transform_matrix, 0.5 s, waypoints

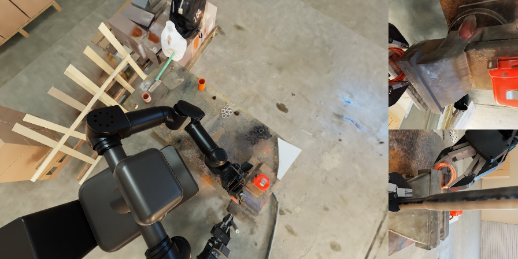R 225 -345 159, 90 30 -33, 32 -95 -1, 0. L 301 -280 183, -10 -67 -73, 24 -73 64, 47. Camera 205 -24 1034, 12 19 -98, 85 -52 0
right matrix: 0.314 0.315 0.895 0.225 0.095 -0.949 0.301 -0.345 0.945 -0.010 -0.328 0.159; gripper: 0.000
left matrix: 0.966 0.239 -0.100 0.301 0.112 -0.733 -0.671 -0.280 -0.233 0.637 -0.734 0.183; gripper: 0.047

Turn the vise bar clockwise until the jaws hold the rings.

right matrix: 0.329 0.303 0.894 0.188 0.104 -0.953 0.285 -0.359 0.939 -0.001 -0.345 0.166
left matrix: 0.966 0.235 -0.107 0.298 0.104 -0.733 -0.672 -0.282 -0.236 0.638 -0.733 0.184; gripper: 0.005
